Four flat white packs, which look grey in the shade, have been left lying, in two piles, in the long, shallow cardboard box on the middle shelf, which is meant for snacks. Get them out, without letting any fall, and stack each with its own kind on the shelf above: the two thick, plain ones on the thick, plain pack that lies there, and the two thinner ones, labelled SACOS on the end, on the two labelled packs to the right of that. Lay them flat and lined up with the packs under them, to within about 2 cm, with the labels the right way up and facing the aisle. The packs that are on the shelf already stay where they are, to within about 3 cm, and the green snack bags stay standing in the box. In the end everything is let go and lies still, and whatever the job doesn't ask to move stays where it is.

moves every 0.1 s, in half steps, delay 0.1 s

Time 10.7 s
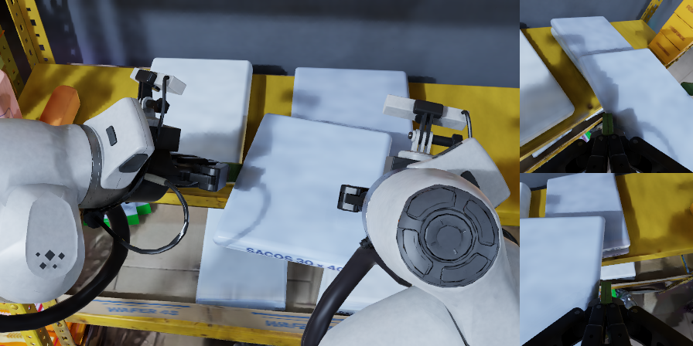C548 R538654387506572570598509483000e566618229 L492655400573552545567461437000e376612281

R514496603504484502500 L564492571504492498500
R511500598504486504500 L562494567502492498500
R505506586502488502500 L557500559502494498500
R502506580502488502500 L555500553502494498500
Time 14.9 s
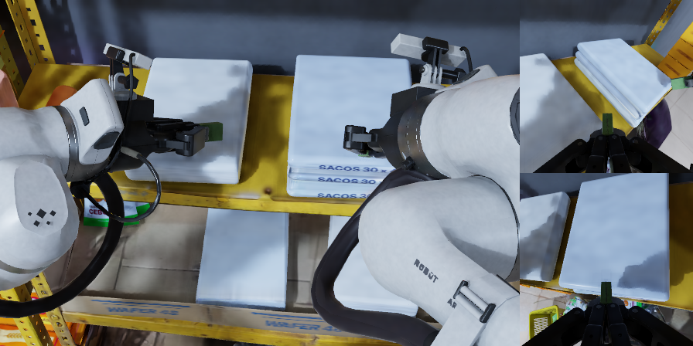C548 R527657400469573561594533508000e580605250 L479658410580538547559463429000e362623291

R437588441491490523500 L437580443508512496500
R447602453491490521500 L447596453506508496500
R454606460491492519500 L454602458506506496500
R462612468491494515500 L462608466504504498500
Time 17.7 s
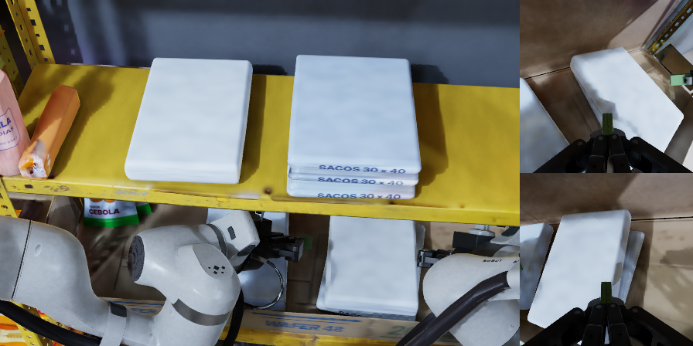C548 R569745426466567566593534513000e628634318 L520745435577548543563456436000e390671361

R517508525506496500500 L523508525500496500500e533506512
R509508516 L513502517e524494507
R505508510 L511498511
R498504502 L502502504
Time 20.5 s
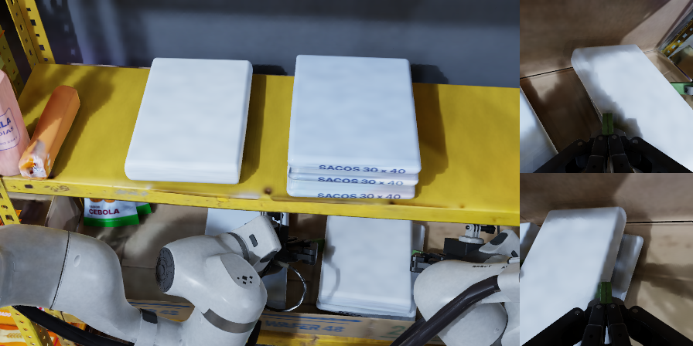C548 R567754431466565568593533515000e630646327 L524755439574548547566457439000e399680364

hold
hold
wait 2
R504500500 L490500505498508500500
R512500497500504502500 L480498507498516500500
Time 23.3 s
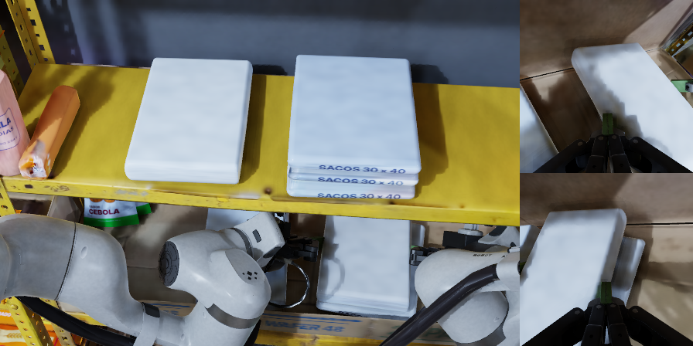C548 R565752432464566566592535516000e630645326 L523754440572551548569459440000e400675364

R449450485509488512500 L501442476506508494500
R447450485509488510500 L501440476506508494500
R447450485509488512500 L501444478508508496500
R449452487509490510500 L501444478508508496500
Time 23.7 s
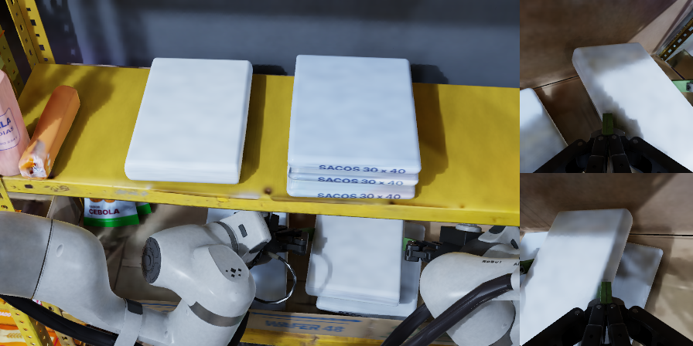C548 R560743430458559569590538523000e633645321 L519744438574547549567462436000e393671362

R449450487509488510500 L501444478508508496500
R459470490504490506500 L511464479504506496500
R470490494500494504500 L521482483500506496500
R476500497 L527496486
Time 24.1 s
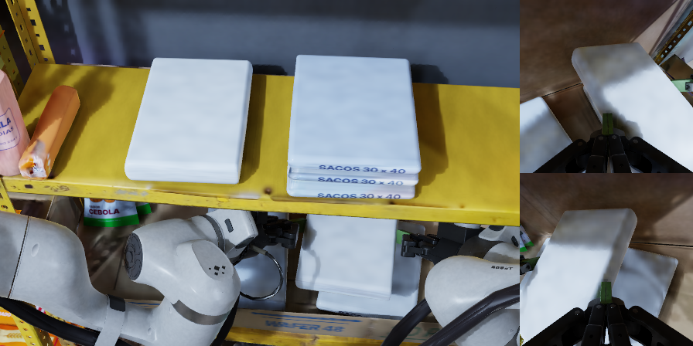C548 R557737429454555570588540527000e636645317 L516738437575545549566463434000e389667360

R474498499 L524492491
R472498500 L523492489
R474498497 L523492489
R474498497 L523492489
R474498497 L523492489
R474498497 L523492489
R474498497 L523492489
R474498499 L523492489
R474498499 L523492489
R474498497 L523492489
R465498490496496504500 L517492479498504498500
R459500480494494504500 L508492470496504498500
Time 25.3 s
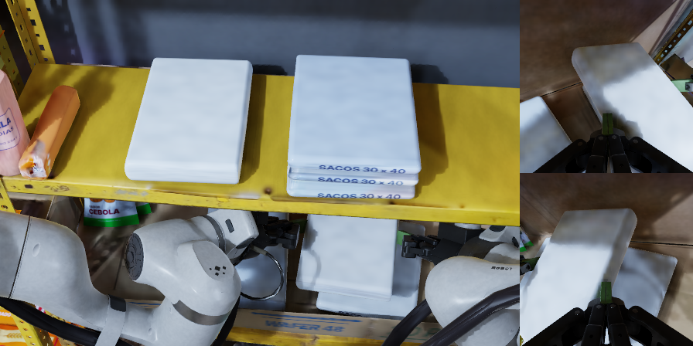C548 R557737428454555570588540527000e635644317 L516738437574545549566463434000e388666359

R438500457488494505500 L489492447490504499500
R425498440484492507500 L474492429484504499500
R406496421478492507500 L455490408480504501500
R397496413476492509500 L446486399476504501500
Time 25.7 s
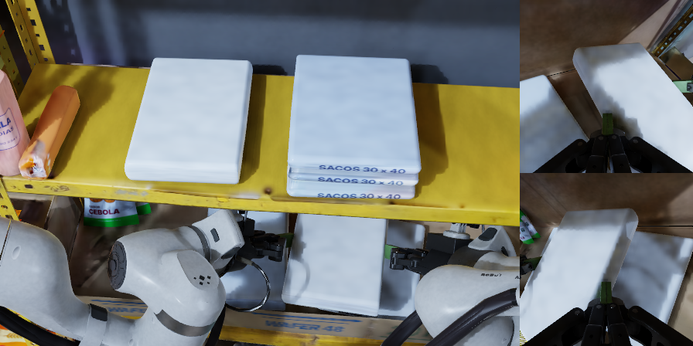C548 R547738418450559563586546524000e632639317 L506739426573551546568458439000e381659354

R393494410474492507500 L442484395476502501500
R393490412476492507500 L442480399476502499500
R393488414476492507500 L443478401476502499500
R391486414476492507500 L443474403476502501500
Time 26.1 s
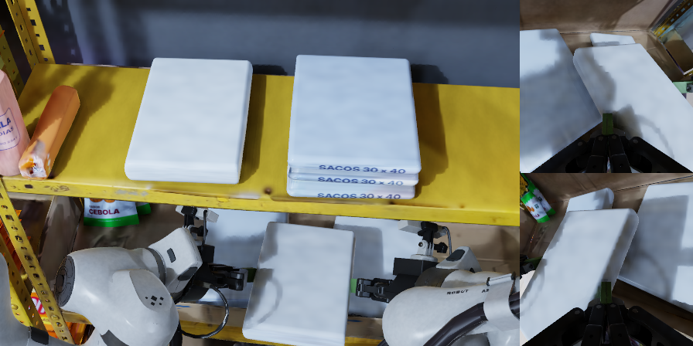C548 R530737400446567551583553518000e623629318 L488738407570560538570451449000e371644338

R391478416474492505500 L443466405476500501500
R395470420474492505500 L445460407478500501500
R404460431478492505500 L456452422480502499500
R415454441480494507500 L466446432482504499500
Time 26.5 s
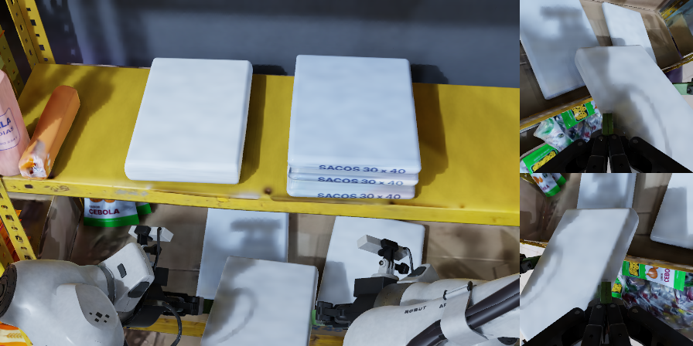C548 R513733385443573538581557512000e613619315 L471733391566568531574446460000e368625314

R429448452484496507500 L481440447484504499500
R436444457484494505500 L487440453484502501500
R442436465486496505500 L494432462486502501500
R444428469486496505500 L498426464488504501500
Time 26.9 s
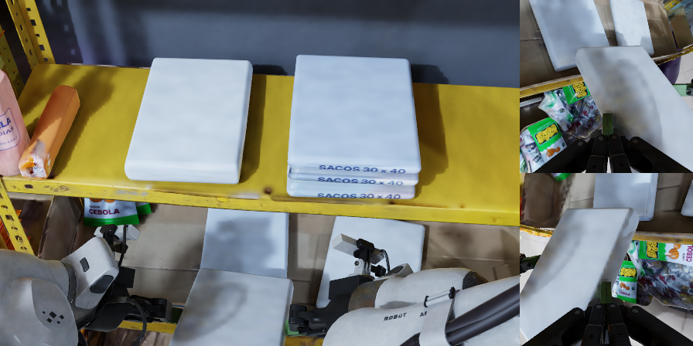C548 R505723378441575531580560506000e606610303 L463723384564573525576445466000e374613288

R446418469490496505500 L500416466492504500500
R448414467492494504500 L500412462494504500500
R450402465496496504500 L504400458498502502500
R450394461500496502500 L502394456502500502500
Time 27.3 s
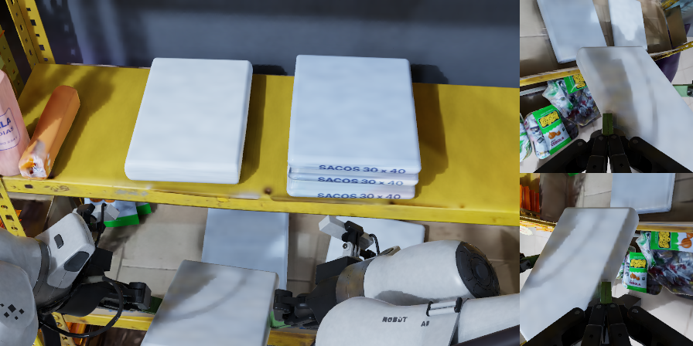C548 R499708374440575528579562505000e603606284 L457707379561576523578446469000e380613263

R452382457506494500500 L505382454506500504500
R453378454508494500500 L507380452510500503500
R458376460510496499500 L512378455512498503500
R458376464512496497500e495520416 L514378461516496503500e517566411
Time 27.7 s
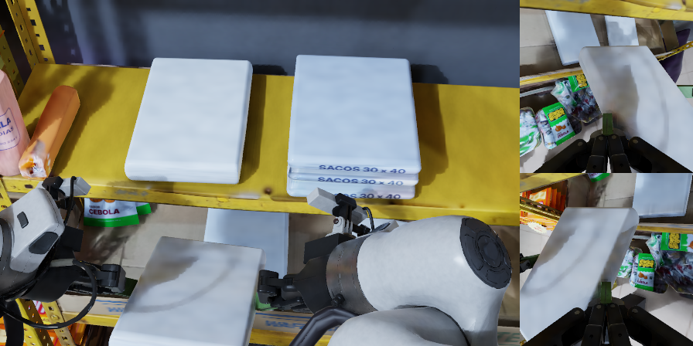C548 R495684368440573533579560511000e603608263 L453684373557576532582453468000e384624239

R459378482518494497500e485514437 L515378479520496503500e520550435
R460378498522494497500 L516378493524494505500
R466394534528494496500 L523392527528492504500
R469408558530492496500 L527406553532490504500
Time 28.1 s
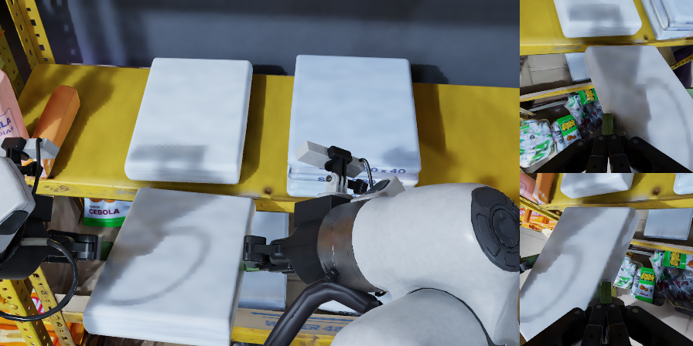C548 R492659371442568544581554524000e600609253 L450660373549572549587464466000e389629229

R471442588524496497500 L529436587528492504500
R470462604518498497500 L530456603522494505500
R472482610514500495500 L530474615516496505500
R472490610510500497500 L530480615514498503500
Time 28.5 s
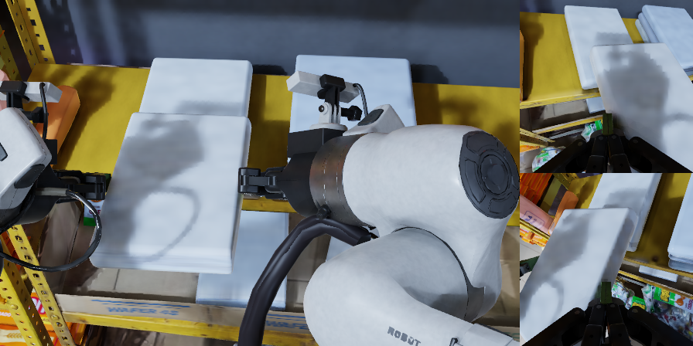C548 R493650393445562556583545531000e592604263 L450651395540564565591475468000e394618240

R469502598506500498500 L528490607510500503500
R469504594504502498500 L528492601508500502500
R470506582504502498500 L529494591508502502500
R470506576504502500500 L529494585508502502500
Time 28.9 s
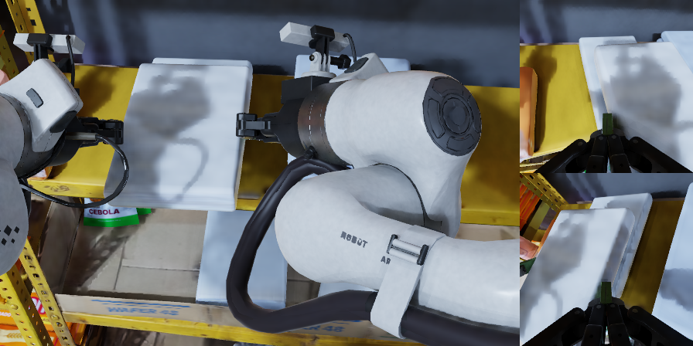C548 R493651415449562561586541531000e582600278 L450653417536562570593481470000e399606260

R470510566502500500500 L528496573506502500500
R471510562502500500500 L530496566504502500500
R469508552502500500500 L527498559504502500500
R468512546 L529500553506502500500
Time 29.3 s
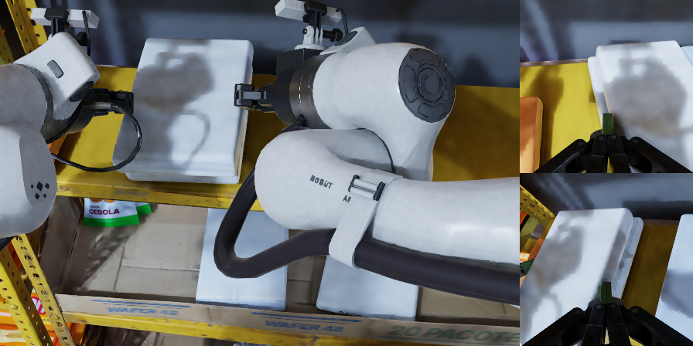C548 R493653429452560564587538529000e574599288 L450655432533561572594483471000e403601276

R470518534500500500500 L528506539
R471520526 L530506528504502498500
R470522508 L529508512
R470522496 L528510502
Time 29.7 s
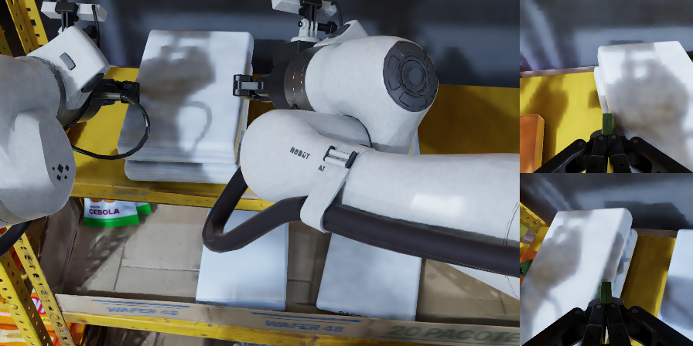C548 R493658436453560565588537528000e569600293 L450659439531560574595485472000e405600284

R469516490 L528504494
R469510490 L528500494
R469506490 L528498492
R469506490 L528498492
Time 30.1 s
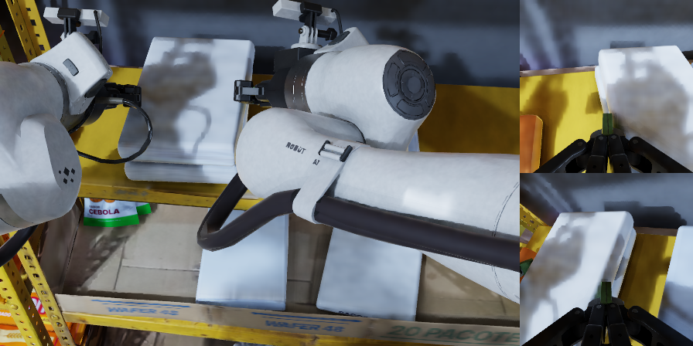C548 R493660436453560565588538529000e568600294 L450660439532559574595485472000e405600285

R469504490 L528498492
R469504490 L528498492
R469504490 L528498492
R469504490 L528498492
R469504490 L528498492
R469504490 L528498492
R469504490 L528498492
R469504490 L528498492
R469504490 L528498492
R469504490 L528498492
R469504490 L528498492
R483504489 L516498495
R497504488 L502498496
R499504488 L498498496
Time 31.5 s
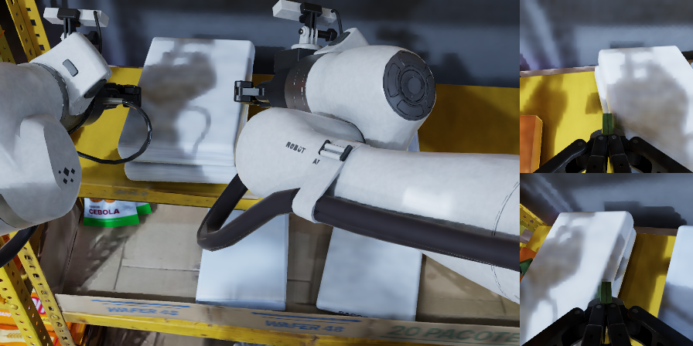C548 R493660436453560565588538529000e568600294 L450660439533559574594484471000e405600285

R503504490 L494496496
R504494498 L494482498
R500482498 L496472498
R502476472502500498500 L489468475502504500500
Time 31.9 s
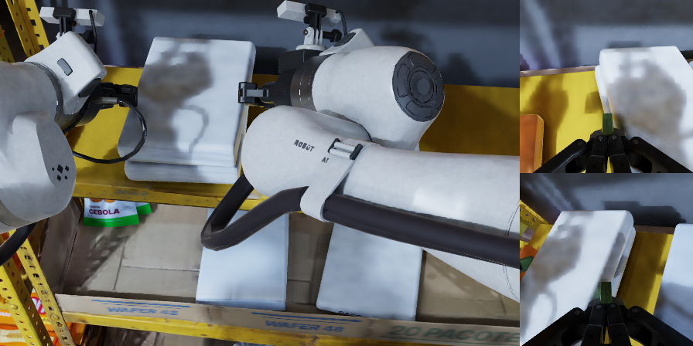C548 R494657435452560564587538530000e571599291 L449658439533559574594484470000e402601282

R507480448504502496500 L481470449502504498500
R509498413506504494500 L473488411504504496500
R513512401508504494500 L470504395506504496500
R512534395510506493500 L470526389508506494500
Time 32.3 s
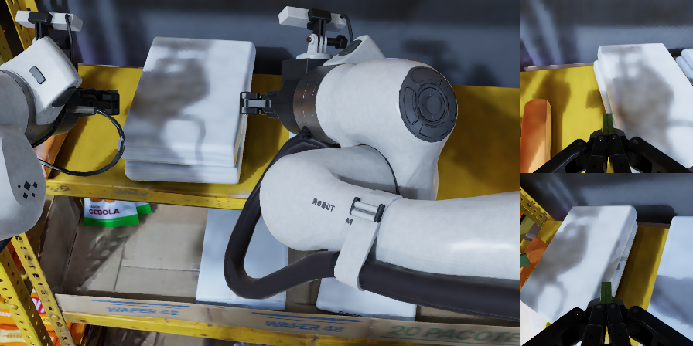C548 R496655420455559568589533531000e576599280 L444656424537557574593482468000e395605269

R512544395510508493500 L468534394508508494500
R511562409508512492500 L469554412506512492500
R510572421506514492500 L470564430505516490500
R507584446502516492500 L476576457503520490500
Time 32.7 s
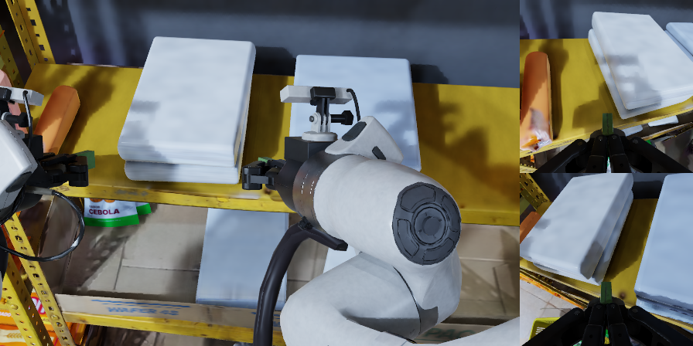C548 R498666401463557574593526526000e572601263 L437667406546552572589477460000e381616254

R502586460500516494500 L481578475501522490500
R501586474500516494500 L481582491500520492500
R503588478500514494500 L486582497502520492500
R505592484498514494500 L492586498502516492500
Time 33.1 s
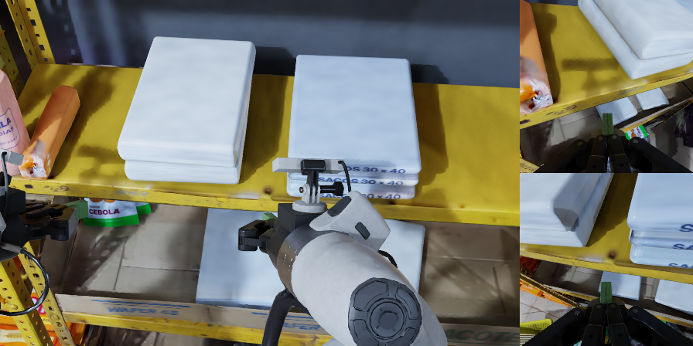C548 R499685394474559577596520517000e556604256 L434685402559549564581472448000e365627257

R505592488496514496500 L496588500502514492500
R506594494496512496500 L504592502504510496500
R508594496496510496500 L506590506504506496500
R508596504494510496500 L514592507
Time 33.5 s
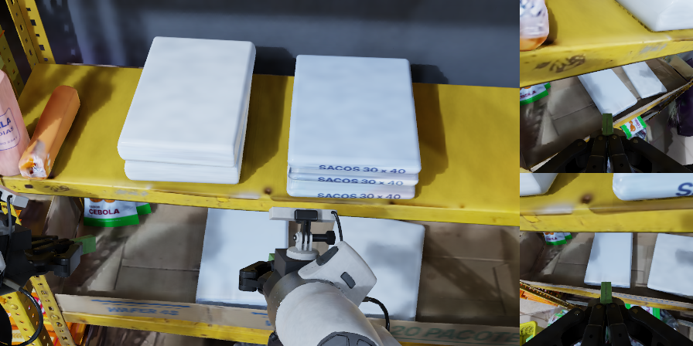C548 R502704391484562577598516508000e540608260 L434705401565547560575468442000e353637267

R508594508492508496500 L517590509
R507586518492506498500 L521584519
R509580524494506498500 L523580527
R510574536492504500500 L528572539
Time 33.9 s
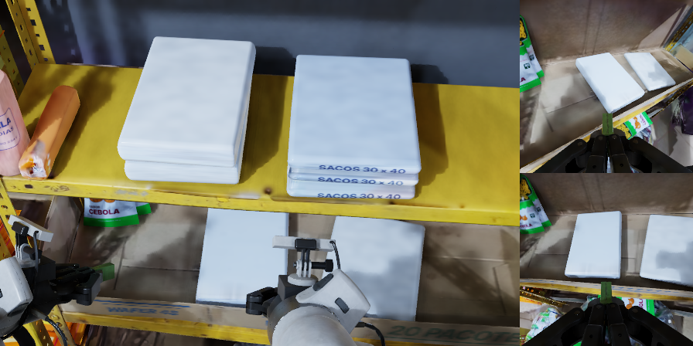C548 R505723394490567574599513502000e527613272 L438723403566546560575468442000e345647284

R510570543492504500500 L532570542
R509560558492502500500 L537560554502498502500
R511556563492502500500 L539558562
R508550574492502502500 L544552574498496502500
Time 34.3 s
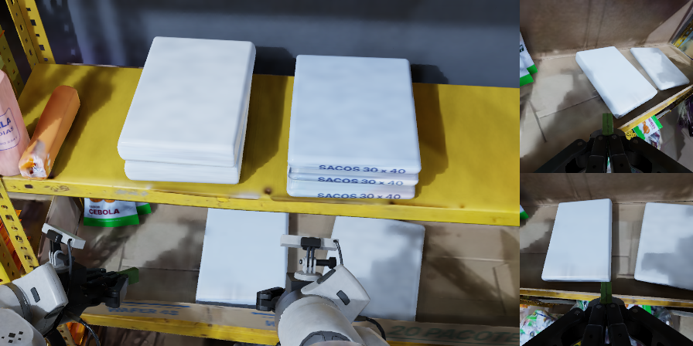C548 R509737404493571570599511499000e520618290 L446736413565547560576469443000e344659306

R510546582494502502500 L546550580
R507540584498502500500 L545542582
R500536578500502498500 L542538576498498502500
R494528566502504498500 L534532566
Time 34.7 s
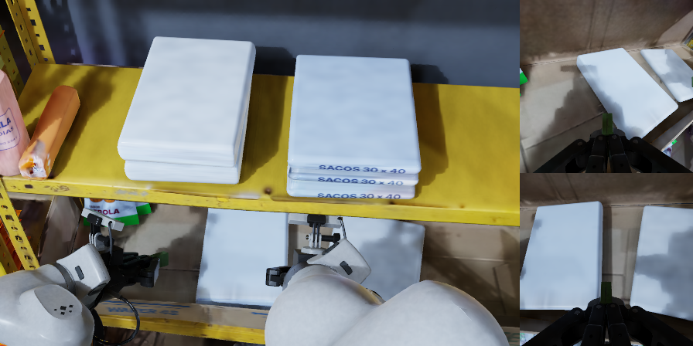C548 R513746420495573568600509498000e517625307 L455746429563548560577469444000e350667326

R497522564504504498500 L533524560500496502500
R497516554506504498500 L529520553
R495514548506504500500 L523520547
R492506538 L516512537
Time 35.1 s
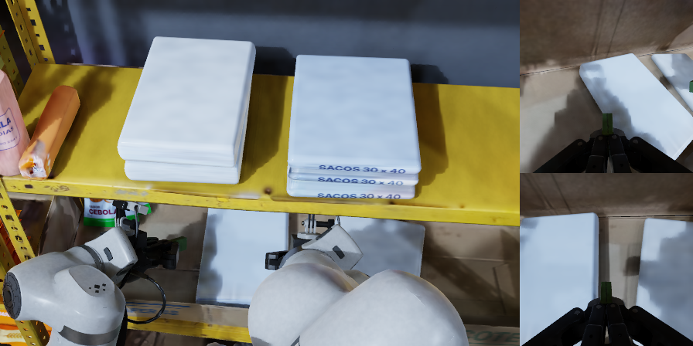C548 R513751431498571570600507495000e513634314 L462750439562549562578469446000e357671337

R494504532504502500500 L514510529
R495500522 L511508517
R493500514 L507506512500498502500
R494496508 L502502508
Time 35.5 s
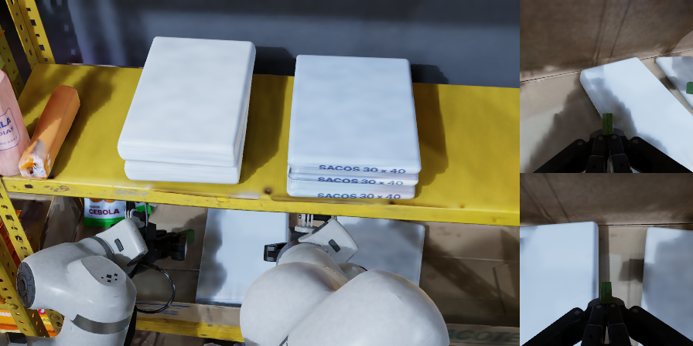C548 R513752436499570571600506495000e512637316 L464752443562549562578470446000e360673341

R496494506
R494494502
R492494502
R494494502
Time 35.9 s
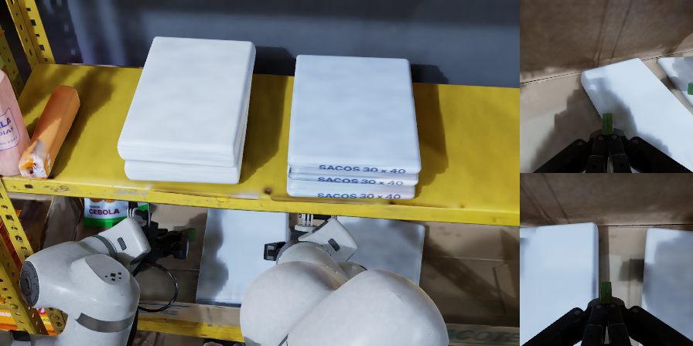C548 R513752436499570571600507495000e512638317 L464752444561549562579470446000e361673342

R496496500
hold
hold
hold
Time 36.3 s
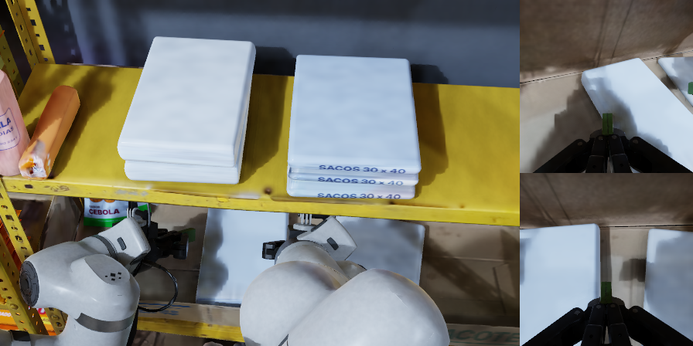C548 R512752436499570571600507494000e512638317 L464752444561550562579470446000e361673342

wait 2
R500524502 L498524500
R500550504 L498548502
R498552506 L500552504
R496534508 L504534506
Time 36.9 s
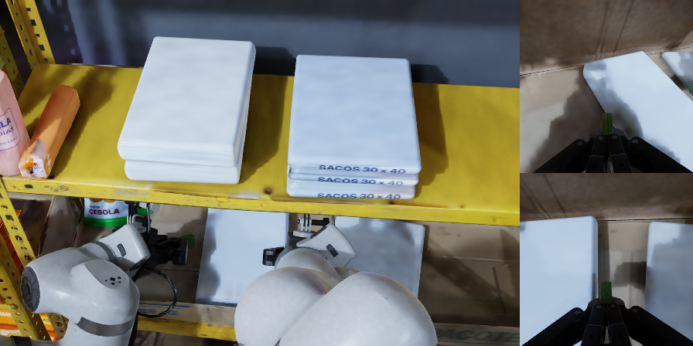C548 R513759436500570571600506494000e510641318 L463759444561550562579470446000e361677342

R486508507 L512508501
R476504505 L522500499
R476504505 L526500497
R476502505 L522500499
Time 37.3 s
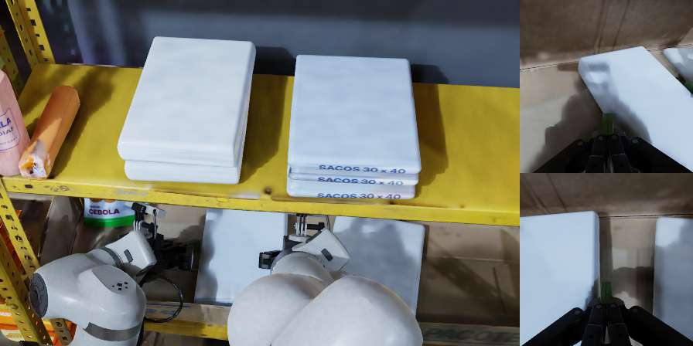C548 R510760437500570571600506494000e509645319 L466760444560550562579471446000e362680344

R478502503 L518500497
R474502503 L522500497
R472502504 L524500497
R470502506 L526502495
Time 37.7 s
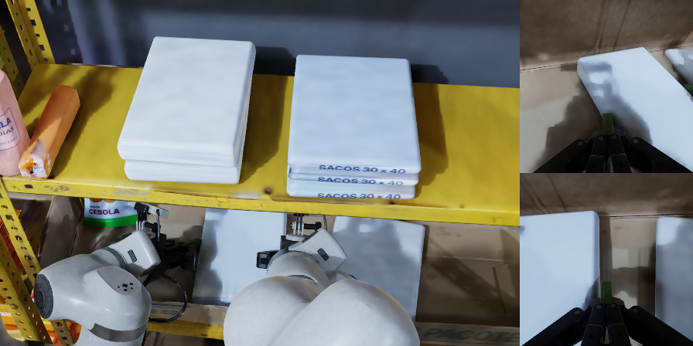C548 R510760437501570571600506493000e508645318 L466760444559550563580471447000e363680345

R470484500504496504500 L526484491
R468466496504496506500 L523466489502506498500e504466504
R466444492506496508500 L523444485502508498500e502446498
R465434490505496510500 L523438479502510496500
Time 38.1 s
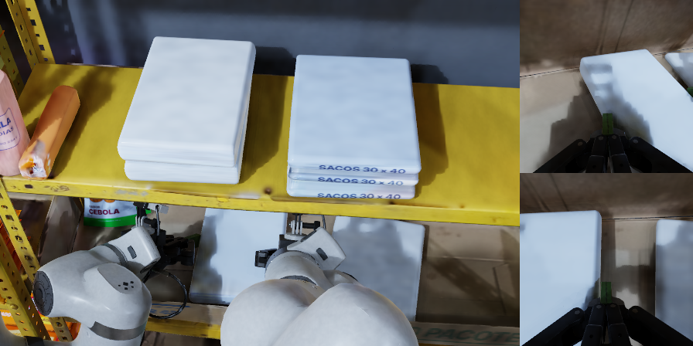C548 R509755436500569572599507493000e509642315 L466755445559549564580473447000e363676344

R467436490505494510500 L523438479502510496500
R468438492505494510500 L523440479502510496500
R468438492506494508500 L523440479500510498500
R467436490506494508500 L523438479500508498500
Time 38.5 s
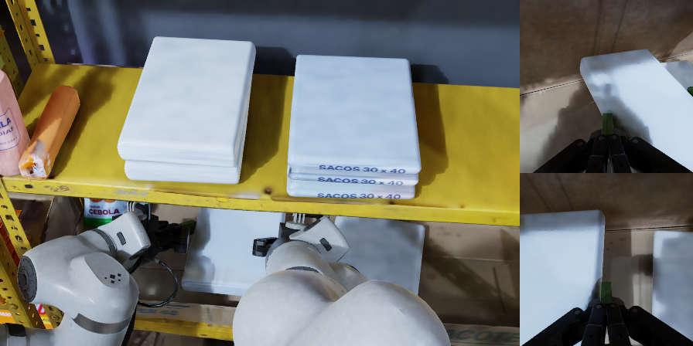C548 R508743434497568574599511494000e512633311 L465743444562548563578473443000e361667341

R468460494504494506500 L523464481500506498500
R472482500502494504500 L525486483500506498500
R474498505 L527502486498506496500
R474494507502496504500 L528498490
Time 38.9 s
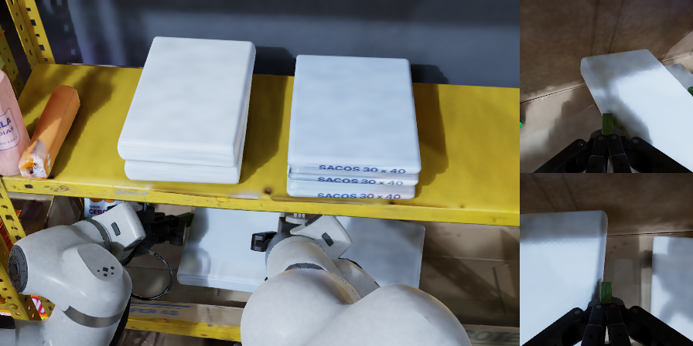C548 R507739432496567574599512495000e514630308 L464739443562548562578474443000e361661339

R472492508504496504500 L526496491
R472492508502496504500 L525496489
R472492506502496504500 L525496489
R472492506502496504500 L525496489
R474492505502496504500 L527496488
R474492505502496504500 L527496488
R474492505502496504500 L527496488
R472492506502496504500 L527496488
R472492506502496504500 L527496488
R470492494500496506500 L523496479498506498500
R467494484498498506500 L520498469496506498500
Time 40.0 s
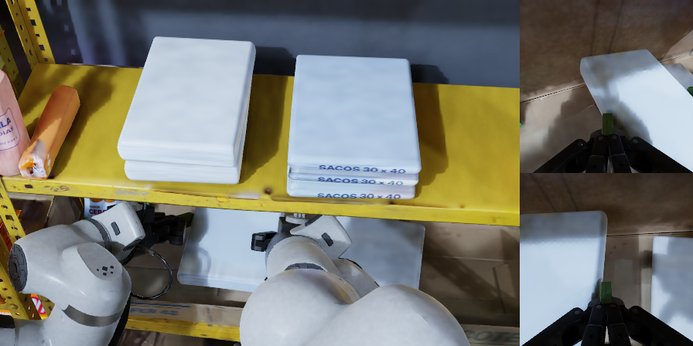C548 R507739432496567574599513494000e514629307 L464739443562548562577473443000e360660338

R455496452492498508500 L511498441488510499500
R448496433489500511500 L504498422484514499500
R439490407487500513500 L495492400480518499500
R434486397487500515500 L492490388480518499500
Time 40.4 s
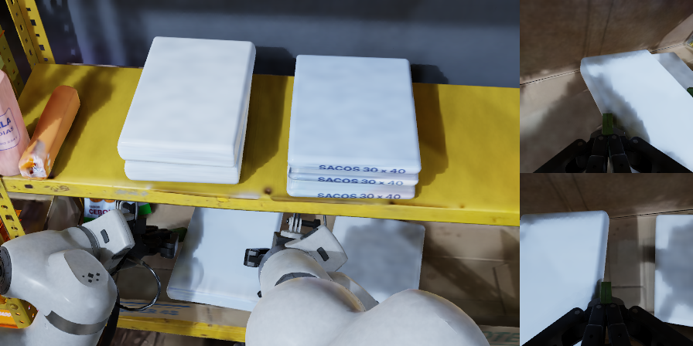C548 R502740419494573568598517491000e518623300 L460740431565554553575469441000e358652330

R430480392489500515500 L488484384482516499500
R430474396491500515500 L486476387484516499500
R429462408497498514500 L484466395488516497500
R427456416501496514500 L483460401492514494500
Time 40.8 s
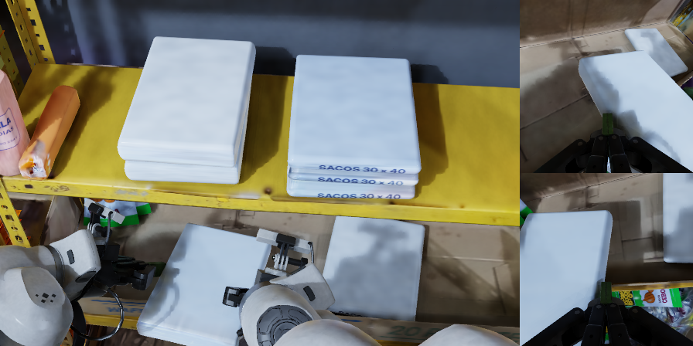C548 R492738396489578561596524487000e524615285 L451737411568561542570464439000e354640311

R430448430507494512500 L483452413498512492500
R433444438507494512500 L485448417500510494500
R433434446509492512500 L486442423498510494500
R437428449509492512500 L490438424498508494500
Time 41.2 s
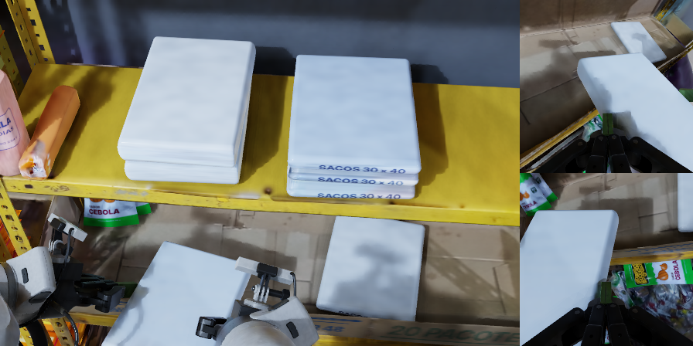C548 R483729381482576563595530491000e530611270 L443727397571559539567462436000e354633286

R439420453507490514500 L490434428498508494500
R442416457507488514500 L492430430498506494500
R446412465505486514500 L497424436496504494500
R448410467503484516500 L497420442494504496500
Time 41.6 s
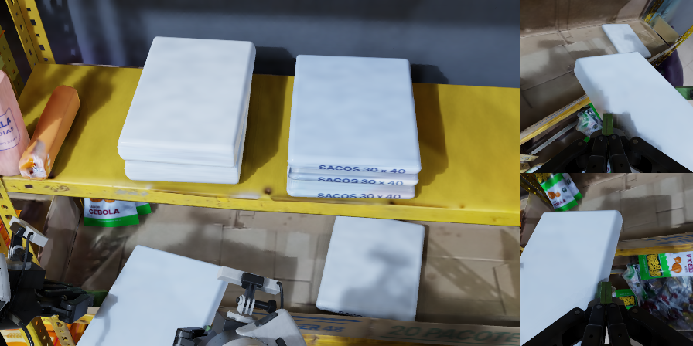C548 R476715372473572564593537497000e542608259 L435714386572557538566460436000e360631260

R452404469503482516500 L501416448496502496500
R454400470505482514500 L505412450
R461388476507482514500 L509400451500498496500
R463376476509480514500 L511394451500498496500
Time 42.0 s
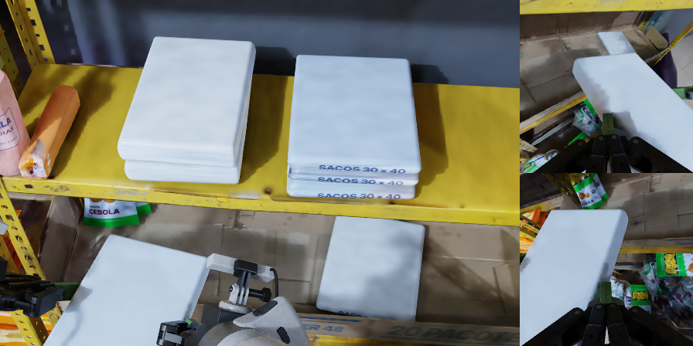C548 R471698367461568562589544508000e558605254 L430695379572557540567459438000e370636238

R471368484511480511500 L520388459504496496500
R477366487513480509500 L526386465506496496500
R484364497517480509500 L535380480512492497500
R486366503519480509500 L537382484514492497500
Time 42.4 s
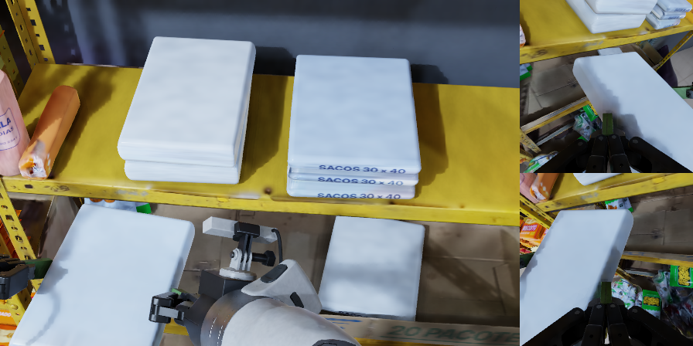C548 R470673365449560562585548523000e575605251 L429671374568553550572464441000e378646224

R495380526527480509500 L546394507522492497500e500518492
R498386540532478506500 L550404527528492496500e485500511
R503420560534482506500 L557434553532492496500
R504446568532484504500 L558458565530494496500
